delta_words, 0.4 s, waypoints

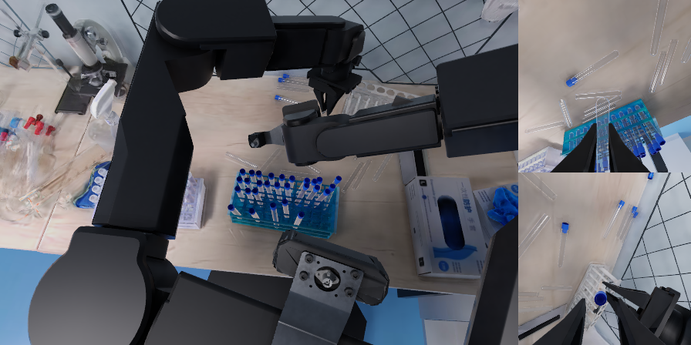R 80 530 361, 15 71 68, -20 -65 73, 29. L 140 579 432, -4 95 -30, 78 -16 -61, 10. Base. Camera 722, -3 91 42, 100 4 0

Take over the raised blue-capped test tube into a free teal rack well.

R right 17 down 5 away 20 tipaway 2 ccw 1 tipright 1 open 1 L right 1 up 3 away 1 tipaway 0 close 10 B500500500
